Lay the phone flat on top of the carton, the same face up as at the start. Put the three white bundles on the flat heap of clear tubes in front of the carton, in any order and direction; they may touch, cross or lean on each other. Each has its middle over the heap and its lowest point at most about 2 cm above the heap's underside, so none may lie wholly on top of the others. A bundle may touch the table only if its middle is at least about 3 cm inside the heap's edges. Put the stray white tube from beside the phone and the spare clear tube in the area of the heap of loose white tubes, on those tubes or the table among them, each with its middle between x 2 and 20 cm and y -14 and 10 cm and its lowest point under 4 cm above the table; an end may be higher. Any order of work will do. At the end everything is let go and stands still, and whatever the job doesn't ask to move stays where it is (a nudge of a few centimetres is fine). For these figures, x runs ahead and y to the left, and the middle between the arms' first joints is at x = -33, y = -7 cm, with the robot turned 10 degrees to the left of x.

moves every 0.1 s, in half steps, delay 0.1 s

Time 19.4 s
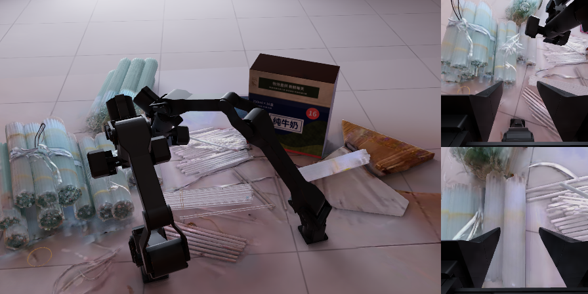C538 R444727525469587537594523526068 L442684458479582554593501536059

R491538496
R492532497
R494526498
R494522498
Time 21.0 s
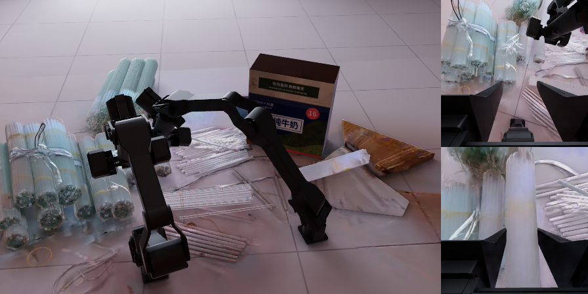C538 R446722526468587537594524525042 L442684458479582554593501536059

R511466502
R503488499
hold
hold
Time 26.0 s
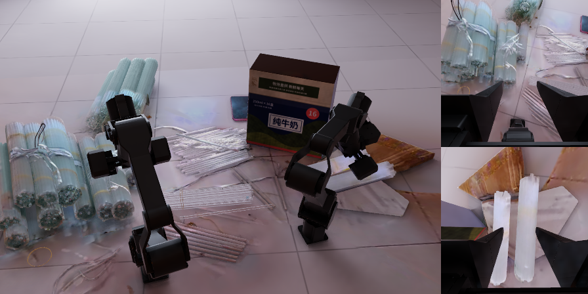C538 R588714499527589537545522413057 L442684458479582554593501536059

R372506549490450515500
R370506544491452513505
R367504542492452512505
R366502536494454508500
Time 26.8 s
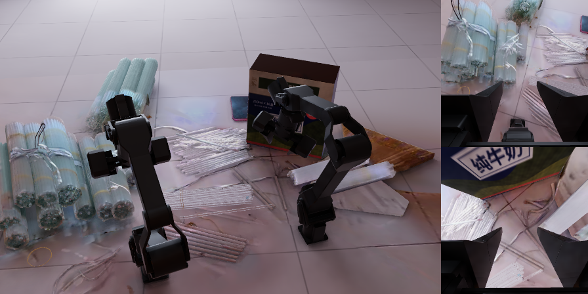C538 R535715513492594534586524454061 L442684458479582554593501536059

R364502521501466503500
R364504518503468502500
R365504516505470503500
R367506513508474503505
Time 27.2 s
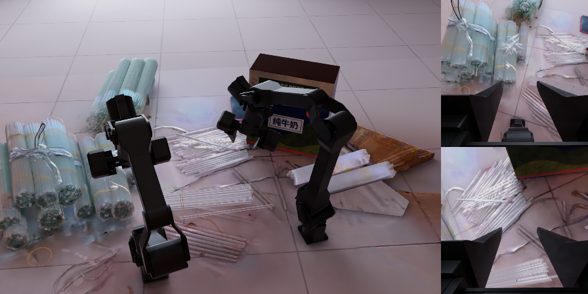C538 R508716516482593532593526475061 L442684458479582554593501536059

R365506512508474503505
R365506509509476504500
R365506509511478505500
R365510504513478506500
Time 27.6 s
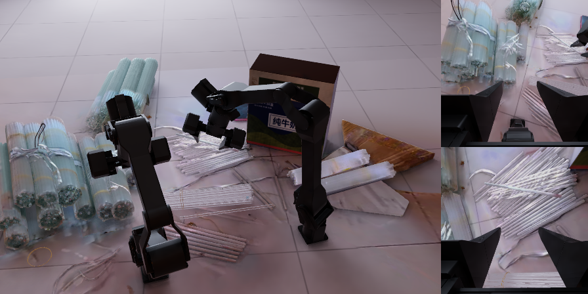C538 R481718518474590535595530493067 L442684458479582554593501536059

R365512502513478509500
R365510502515480510500
R366510500517480511500
R375508497517482511500
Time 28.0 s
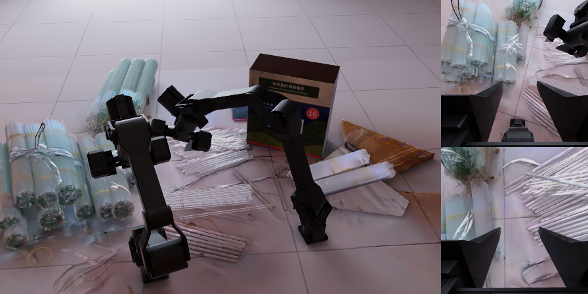C538 R454721518463585539593536510067 L442684458479582554593501536059

R385506496517484511500
R416504497513490509500
R439502498510492507500
R471502500505496503500
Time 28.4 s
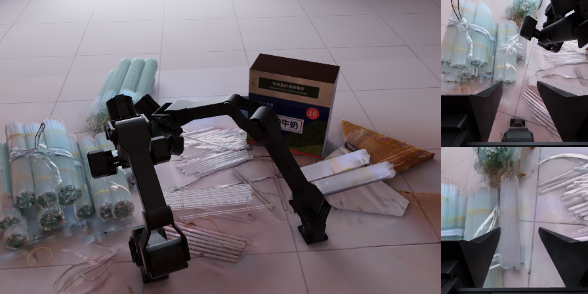C538 R437722518455579543589540521067 L442684458479582554593501536059

R492502502
hold
hold
hold
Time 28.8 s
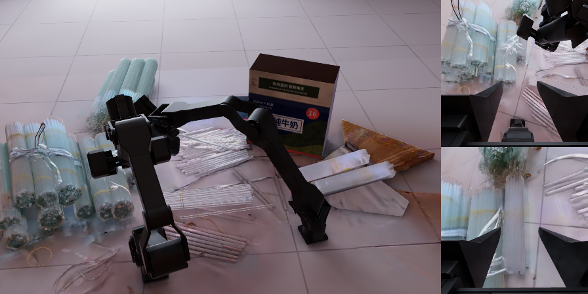C538 R434722518454577543589540523067 L442684458479582554593501536059

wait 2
R492514497
R486530496
R480540494500502500500
R480540494
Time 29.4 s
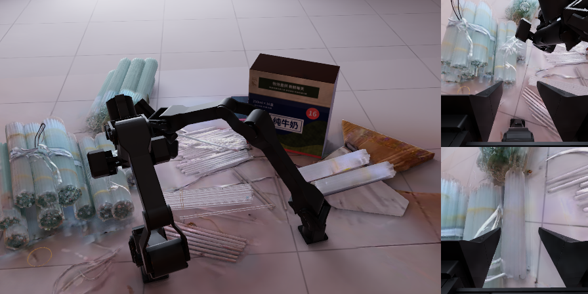C538 R432727517454578543589540523067 L442684458479582554593501536059

R482534495
R485530497
R487524498
R491524496
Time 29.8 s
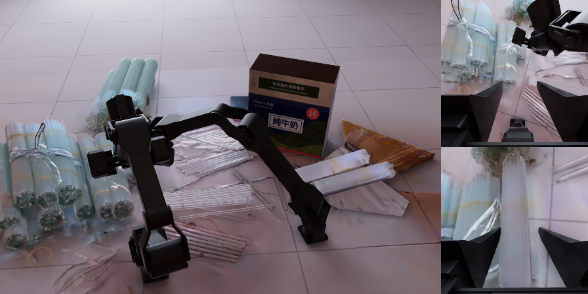C538 R429734517454577544589540522067 L442684458479582554593501536059

R494512498498502499460
R497504501500502500460
R500500500500500500473
R500502500500500500478
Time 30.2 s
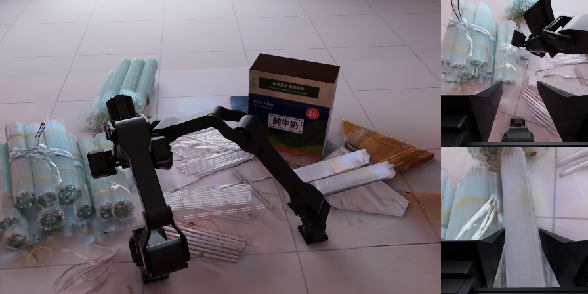C538 R428735516455578544589540521047 L442684458479582554593501536059

R500500500500500500478
R500500500500500500478
R517494504
R533488508
R546476511
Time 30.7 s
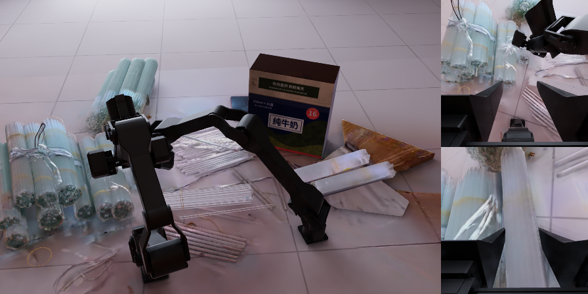C538 R432735517455578544589540521047 L442684458479582554593501536059

R549464513
R548444510
R547428509
R538430508
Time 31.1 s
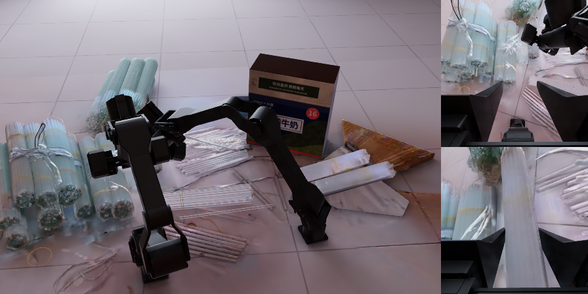C538 R441724520455578544589540521047 L442684458479582554593501536059

R530442505
R515470503
R504488501
hold
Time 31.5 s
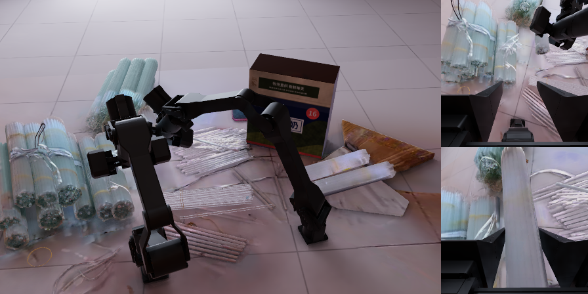C538 R445716520455578544589540521047 L442684458479582554593501536059

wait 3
R526492493497500498490
R554486488493502496490
R591474479489506495490
R612470471484506495490
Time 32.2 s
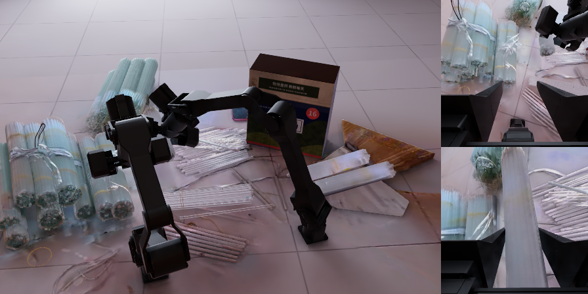C538 R454713518457580541590539518047 L442684458479582554593501536059

R629468465482506498490
R632468460481506500490
R635472459482508502490
R633472458482510502490
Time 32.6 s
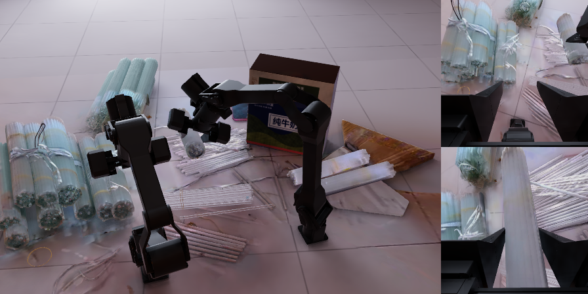C538 R481706510460585533591540508047 L442684458479582554593501536059

R635476459483514503490
R634476457485516505490
R634482457485520505490
R634484457488522504490
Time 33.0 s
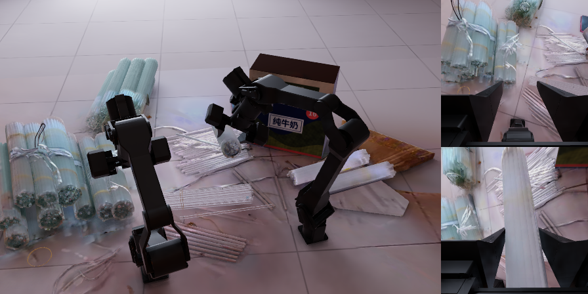C538 R507700502460587528590543493047 L442684458479582554593501536059

R633490454492528502490
R635494452494534501490
R634504449498542499490
R634512449499548497490
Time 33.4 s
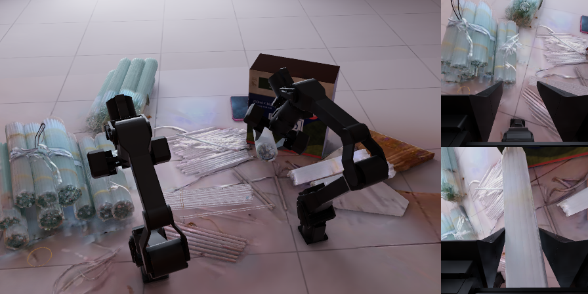C538 R534698493467588533585544470047 L442684458479582554593501536059

R632522456504556491490
R631528462506562487490
R630536473508564481490
R632540482507564478490
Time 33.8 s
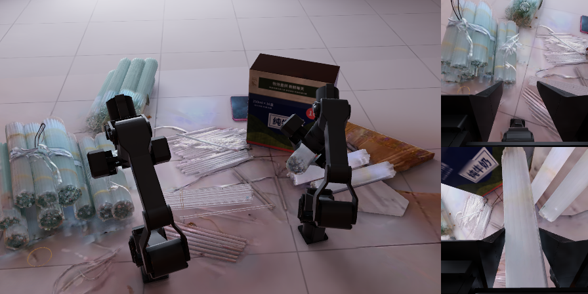C538 R561704486491589546569539438047 L442684458479582554593501536059

R634542486507560478490
R639542486507558478490
R639542482507552478490
R638540476509546479490
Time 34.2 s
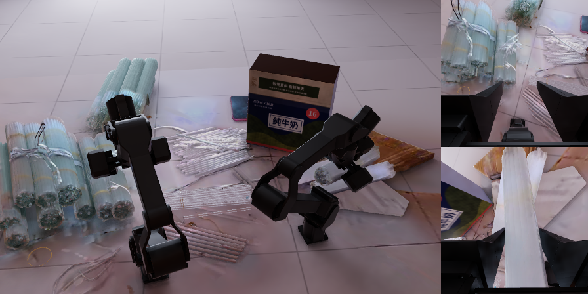C538 R588712484524584548544534417047 L442684458479582554593501536059

R625544474513536484490
R614548477515528488490
R566558491512514493490
R526562505505506496490
